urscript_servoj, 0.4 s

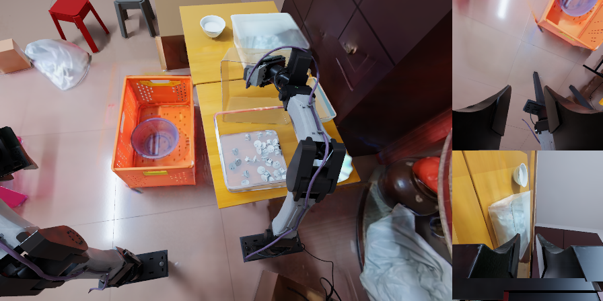R joints -12 113 94 -3 -35 -92, 592 -285 269, 87 40 -30, 35 -5 94, 26. L joints 39 97 112 -82 8 16, 269 431 280, 39 15 -91, 37 -93 1, 54. Camera 2 -6 844, 41 -14 -90, -16 -98 8
servoj([-0.2075, 1.9677, 1.6472, -0.0555, -0.6022, -1.5986]) # right
rq_move(178) # right
servoj([0.6844, 1.6851, 1.9618, -1.4375, 0.1338, 0.2755]) # left
rq_move(98) # left

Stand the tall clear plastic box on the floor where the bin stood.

servoj([-0.2065, 1.9821, 1.6592, -0.0601, -0.5743, -1.6001]) # right
rq_move(255) # right
servoj([0.6841, 1.6897, 1.9621, -1.4315, 0.1310, 0.2742]) # left
rq_move(96) # left
